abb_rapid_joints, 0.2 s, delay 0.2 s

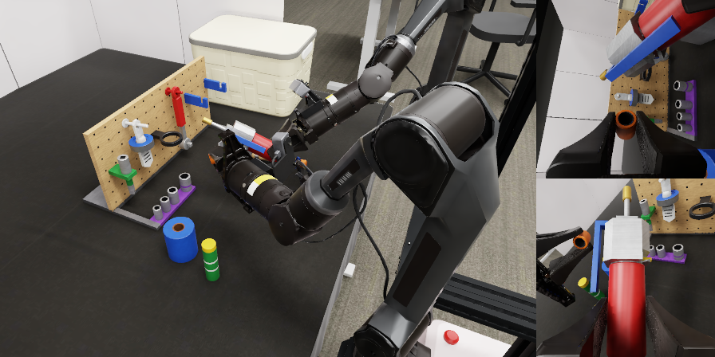R joints 60 91 -43 54 -21 -18, 280 21 185, 68 56 -48, 41 -83 -39, 38. L joints -20 88 -22 12 -54 74, 344 122 214, 84 -53 -13, -20 -8 -98, 20. Camera 50 620 639, 29 -71 -64, -93 -38 1
T_ROB_R: MoveAbsJ [60.2,91.3,-43.1,54.4,-20.9,-18.2], vmax, fine, tool0;
T_ROB_R: g_MoveTo 37.7;
T_ROB_L: MoveAbsJ [-20.4,87.6,-22.2,12.4,-54.2,74.1], vmax, fine, tool0;
T_ROB_L: g_MoveTo 20.2;

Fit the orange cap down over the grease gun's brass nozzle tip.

T_ROB_R: MoveAbsJ [60.2,91.3,-43.1,54.5,-20.9,-18.4], vmax, fine, tool0;
T_ROB_R: g_MoveTo 0.0;
T_ROB_L: MoveAbsJ [-15.9,93.9,-46.8,34.0,-39.0,85.5], vmax, fine, tool0;
T_ROB_L: g_MoveTo 0.0;
